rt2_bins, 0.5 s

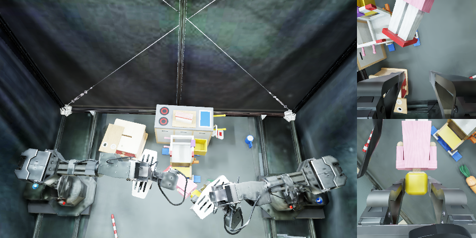R -59 -65 335, 9 35 -93, 72 -68 -18, 32. L 16 99 327, 18 -16 -97, -95 23 -21, 35. Camera -214 14 1245, 44 -1 -90, 2 -100 2

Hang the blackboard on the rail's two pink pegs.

0 123 117 131 142 156 67 255 142 151 95 144 73 165 136
